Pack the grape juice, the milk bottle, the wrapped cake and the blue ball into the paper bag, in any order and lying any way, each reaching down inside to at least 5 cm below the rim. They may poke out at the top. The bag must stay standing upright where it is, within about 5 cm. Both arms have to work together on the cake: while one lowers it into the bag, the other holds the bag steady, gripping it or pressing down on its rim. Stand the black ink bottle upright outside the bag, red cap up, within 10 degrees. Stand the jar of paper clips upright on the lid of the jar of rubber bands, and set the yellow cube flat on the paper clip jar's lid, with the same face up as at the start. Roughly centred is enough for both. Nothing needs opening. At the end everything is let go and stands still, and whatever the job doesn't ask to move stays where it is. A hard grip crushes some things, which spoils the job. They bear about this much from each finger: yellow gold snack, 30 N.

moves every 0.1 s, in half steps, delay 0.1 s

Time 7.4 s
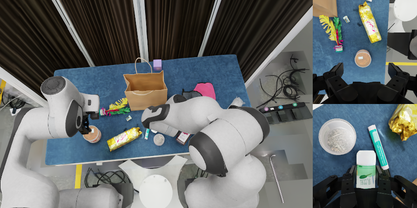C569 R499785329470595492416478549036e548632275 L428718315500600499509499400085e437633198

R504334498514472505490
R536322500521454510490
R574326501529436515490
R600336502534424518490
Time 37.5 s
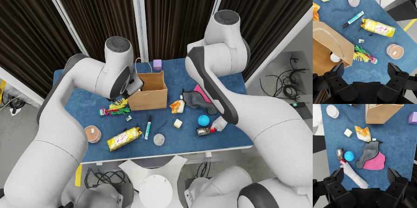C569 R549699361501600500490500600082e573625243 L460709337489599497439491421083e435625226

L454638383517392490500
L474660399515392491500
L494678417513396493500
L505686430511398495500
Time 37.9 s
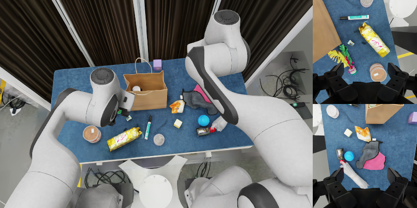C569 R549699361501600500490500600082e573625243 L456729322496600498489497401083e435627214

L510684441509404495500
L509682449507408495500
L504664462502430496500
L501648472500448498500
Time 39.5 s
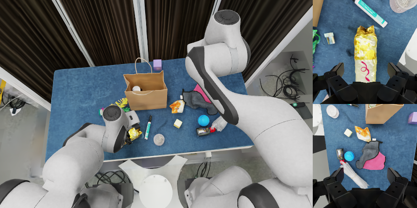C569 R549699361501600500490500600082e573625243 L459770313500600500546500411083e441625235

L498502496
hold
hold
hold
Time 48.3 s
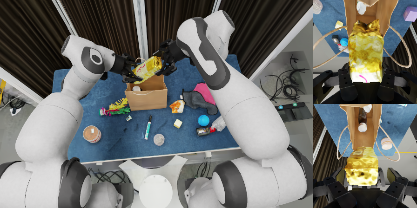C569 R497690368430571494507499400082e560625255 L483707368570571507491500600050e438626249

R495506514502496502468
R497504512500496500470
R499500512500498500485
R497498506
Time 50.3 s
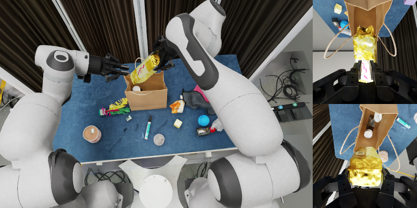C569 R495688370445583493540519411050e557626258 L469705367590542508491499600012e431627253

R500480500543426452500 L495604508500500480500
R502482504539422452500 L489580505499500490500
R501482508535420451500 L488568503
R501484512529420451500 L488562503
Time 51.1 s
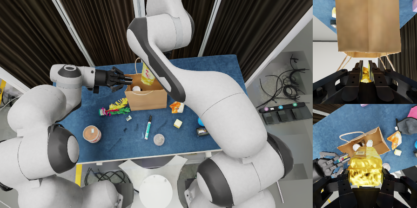C569 R494682367491599495597508477050e550627262 L469725367594534507493500600012e425632267

R502480520508438461500 L490536503
R504484519507454469500 L492526503
R506486519505464474500 L492520503
R508488517506478482500 L492518503
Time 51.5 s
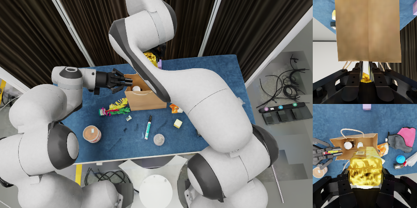C569 R493681368506600496600494504050e545629266 L469727367594534507493501600012e425633269

R511490515505488488500 L492516501
R511490515507494491500 L494514499
R513492513505496490500 L494512497
R513492511505496490500 L496512498
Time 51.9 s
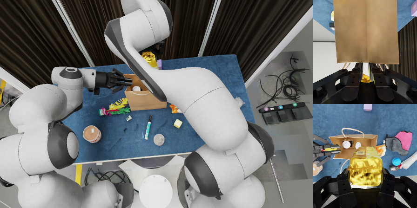C569 R493680368508600496599492508050e544630267 L468728368594534508492500600012e425633269

R511492511505496492500 L496512498
R507494511505498494500 L496512498
R505496507 L496512498
R504498504 L496512498
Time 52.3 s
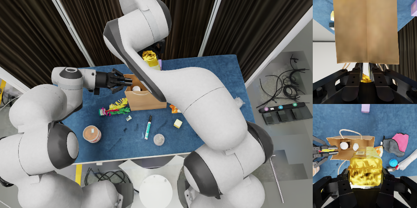C569 R494679369512599498599489509050e544630267 L468728368594534508492500600012e425633269

R504500502 L496512498
L496512498
L496512498
L496512498
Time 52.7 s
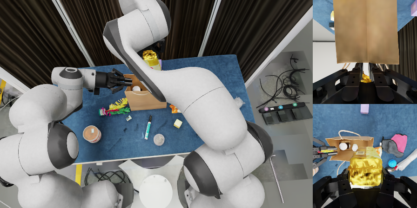C569 R494679370512599498599488509050e544630267 L468728368594534508492500600012e425633269

L496512498
L496512498
L496512498
L496516498
L496522498
R500526498 L496522498
R500554498 L496522498
R500592496 L496520498
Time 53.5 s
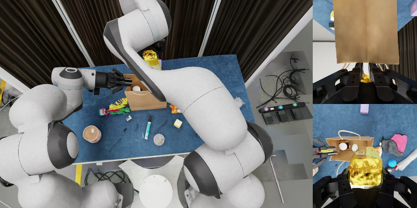C569 R494681370512599498599488509050e544630268 L468728368594534508492500600012e424633269

R500624496 L496520498
R503642494 L496520498
R507646491 L496520498
R509644489 L496520498
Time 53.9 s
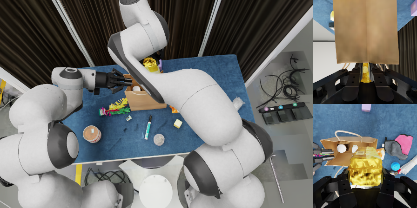C569 R494699371512599497599488511050e544630268 L468728368594534508492500600012e424633269

R509640489502504498500 L496520498
R509636489504504496500 L496520498
R509636491505504492500 L496520498
R509634491505504492500 L496520498
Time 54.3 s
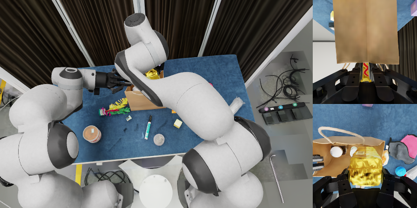C569 R495720371514599497598486512050e542631270 L468728368594533508492500600012e424633269

R509634493505506492500 L496520498
R507618495507506495500 L496520498
R504602496506506497500 L496520498
R500584498506506499500 L496520498
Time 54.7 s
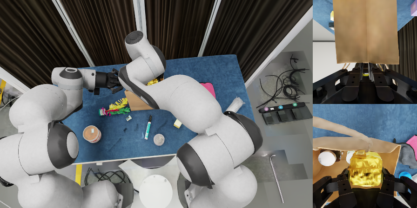C569 R495738371518598498598482512050e539633274 L468728368594533508492500600012e424633269

R498572498508506501500 L496520498
R498558498508506501500 L496520498
R498552496508506501500 L496520498
R501534494506506501500 L496520498
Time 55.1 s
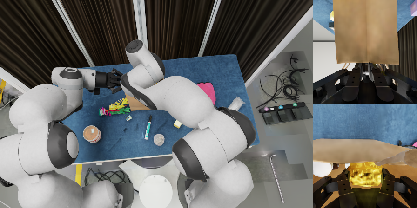C569 R495748371518598500598482512050e537635277 L468728368594533508492500600012e424633269

R501520494506506503500 L496520498
R503508494504506502500 L496520498
R503504494504506502500 L496520498
R503502492504506502512 L496520498
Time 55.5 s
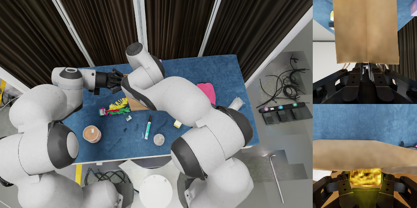C569 R494750372518598500598482512050e536636278 L468728368594533508492500600012e424633269

R501500492504506500512 L496520498
R501500492504504500512 L496520498
R505500490 L496520498
R503476490 L496520498
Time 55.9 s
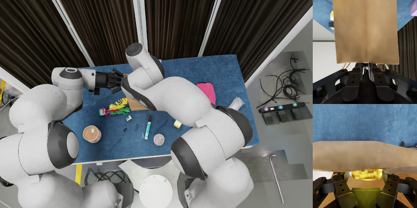C569 R494750372518598501598482510063e537636277 L468728368594533508492500600012e424633269

R499450490 L496520498
R493410489 L494492497
R487376487 L494462499
R494346483500502500521 L458422496
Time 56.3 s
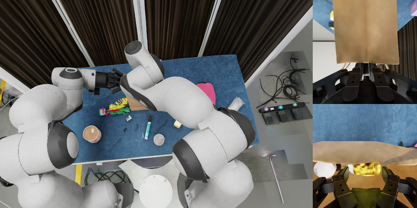C569 R492739371517599502598483510064e539633274 L468727368594533508491499600012e424633268

R504330480500500500521 L424386492
R556366459498496504520 L408382451517508516540
R606410442497490506507 L405398406535518532540
R650456425495484510500 L435434363552530545540
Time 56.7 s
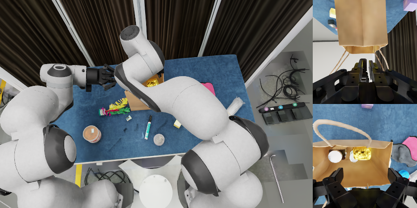C569 R495719369516599503598484510084e545629266 L456716367593536510492491599026e426630260

R674486411493482511500 L471462332563538553540
R679514403493482511500 L500488319565546557540
R669532400494482516500 L514504319566550559532
R653564403496482516500 L525524336564552561520
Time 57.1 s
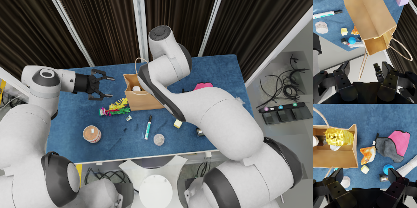C569 R522717360513599500598487517084e557625253 L452712346584553507518460590073e434625241

R642588408498480516500 L535536353564556563509
R627612414499482514500 L553556375560560562500
R619626419499482512500 L563570392558564562500
R612634425499484512500 L577586411554568562500
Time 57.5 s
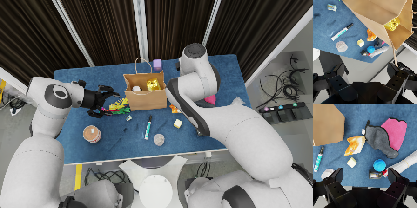C569 R543731350507600500597493524084e565625242 L459718329569572506554443562082e444626220

R608634430499484512500 L584596426550572561500
R603632434499484510500 L587604436546576561500
R601628438499484510500 L588604445542578561500
R577622453499488508500 L587604451536582558500
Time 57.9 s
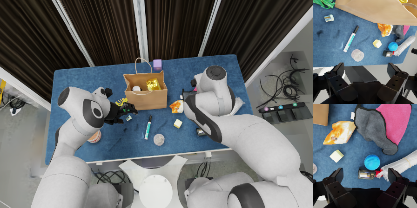C569 R559750341503600500596497529084e567625242 L474733320549587504584451523082e449629210

R556618465499490506500 L587602456532584558500
R530598481498492502500 L588602461525586555500
R513580489498494502500 L594606467519588552500
R504552496 L598608470511590549500
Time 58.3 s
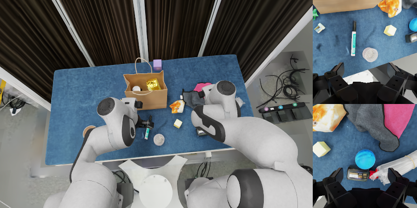C569 R566764337502600501594498533084e567625248 L487749313523597503595478478082e451629213

R500532498 L605606476506590545500
R496518498 L596606488501572532500
R496510500 L585604498496552522500
R494506499 L560588506495530508500
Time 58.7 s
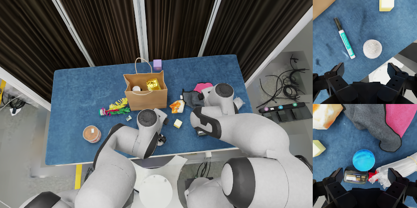C569 R567768337502600500594498533084e565625252 L498765308499600504580503440082e452627230

R494506499 L545572511492514497500
R496506500 L533544511493504493500
R498506500 L525520509493500493500
R498506500 L519504510
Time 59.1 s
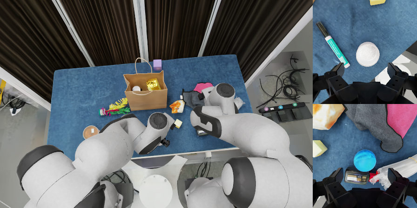C569 R566768337500600500594500534084e565625253 L502775307500600498576499435082e447627251

R500504500 L513494513
L507490515506498503500
L505490515506498503500
L503492512
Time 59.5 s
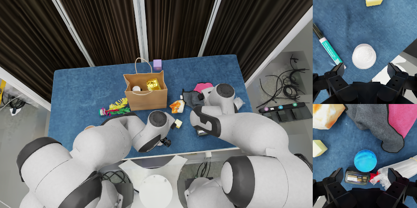C569 R566768337500600500594500534084e565625253 L503774308501600499576499435082e446628254

L501494508
L498498504
hold
L496500500
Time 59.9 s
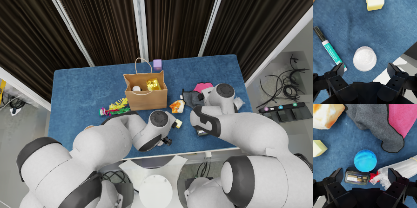C569 R566768337500600500594500534084e565625253 L504774309500600500576500435082e446628254

L496500500
L496500500
hold
hold
hold
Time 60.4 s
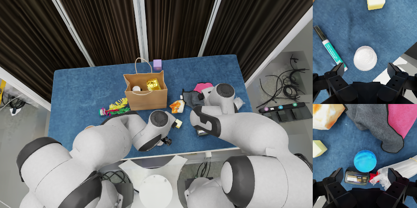C569 R566768337500600500594500534084e565625254 L503774309500600500576500435082e446628254

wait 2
R500522498
R500544498
R500576498 L500528500
R498604496 L498556500
R501608494 L503582494
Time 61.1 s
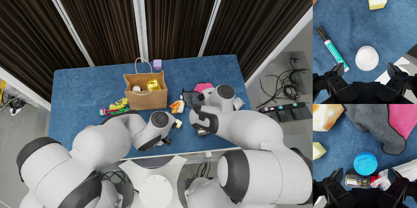C569 R566774338497600501594502533084e562627261 L501775311496600505575507435082e445629258

R501602494497498494500 L518604486489498491500
R500580498497498494500 L524604478485498488500
R498558504 L526594481485498490500
R499534508 L523566486489498491500
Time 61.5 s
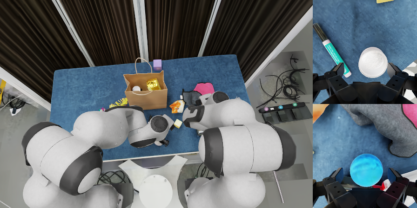C569 R566788336500600500594500533084e555631274 L501786310497600504576505435082e444633269

R501516508 L519544490490498495500
R501504506 L515526493494500495500
R502498504 L513518495
L511516493
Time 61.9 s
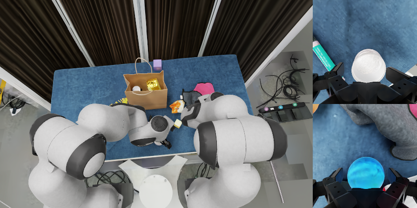C569 R566790337501600499594500533084e553633278 L502789310498600502576503435082e444636275

L511516493
R498498502500500500460 L509516491496500496460
R498496500500500500460 L509512493496500496460
R498496500500500500460 L507510495496500498460
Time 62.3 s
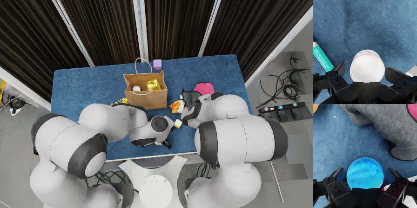C569 R567790337500600500594500533067e553633278 L503790309499600502576502435065e445637276

R498496500500500500460 L500506498496498500460
R498498500500500500460 L498506496496498500460
R498498498500500500460 L498506496496498500460
R498468498500500500460 L498480496496498500460
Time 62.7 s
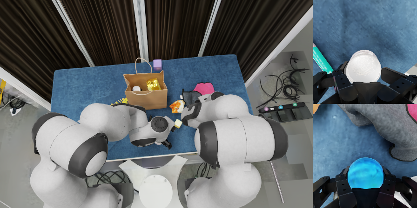C569 R567790337500600500594500533054e554632277 L503790309500600502576501435063e444637276

R498440498500500500460 L496452496
R490388499 L464416498
R476346498 L423384504
R445322503499508506490 L354392509507504509490
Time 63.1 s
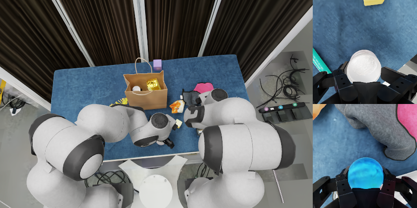C569 R568780339503600499593497536054e558629268 L508782309506600495577492437062e444634269

R421314510501510508490 L292418507513504515490e591440218
R404318516501512506490 L251440501512504519490e593462232
R397330524500512502490 L233446499514502518490e578480261
R397342528498512498490 L234444503515502516490e555494296
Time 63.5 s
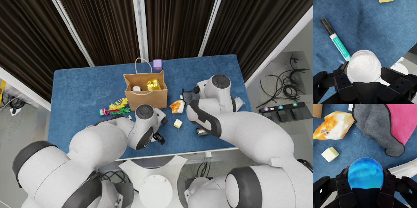C569 R555752342498600499595502531054e568625246 L486774312505600495576493435062e447627247

R398350530496512496490 L255442501513500511490
R400354534496512496490 L285448496509500507490
R398356536494514495490 L306456490506500505490
R386366539494516497490 L312462489
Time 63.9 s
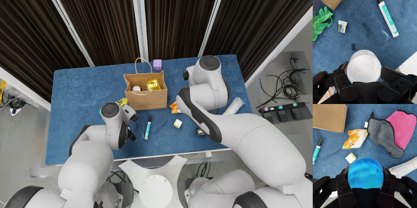C569 R540729347500600499596500528054e569625239 L452766315501600500576499435062e450626230

R373376543494516499490 L310464489
R354408554492518499490 L310466489
R341438562490520499490 L314468487
R330480573488520497490 L353498487
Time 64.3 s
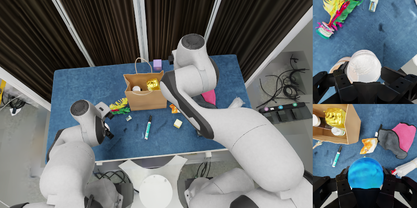C569 R521709352499600500597501522054e564625243 L424762316500600501577501436062e448626229

R323512581488522495490 L388526491
R327540581488522495490 L438546494
R333556578488520495490 L472558497
R375588560490516495490 L492546499496504496490
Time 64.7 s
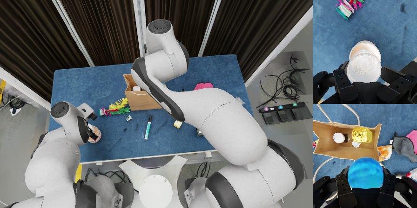C569 R496711362499600497599501515054e552627258 L411765315498600501577502436062e445625234

R415612544492514495490 L498530500
R455624528494512497490 L496512500
R478624516496510500490 L492500499
R491598507498508500490 L488498497
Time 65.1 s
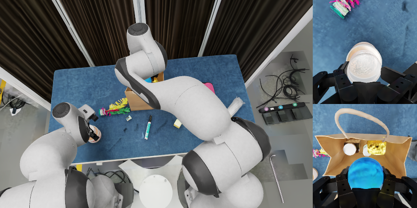C569 R485728367501600494599499512054e542631269 L412769316501600500577499436062e441625240

R496576500498508502490 L488498495
R498546496498508502490 L490498495
R498524496500508502490 L494498495
R498512498500506502490 L498498498
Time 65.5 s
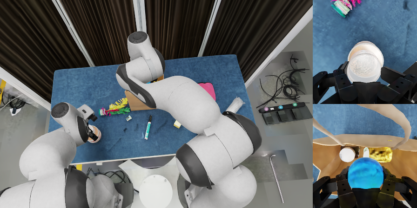C569 R485736368502600494599499512054e539633273 L410769315501600500576499435062e441625240

R498508498500506502490
R498508496500506502490
R498508496500506502490
R498508496500506502490 L500496498
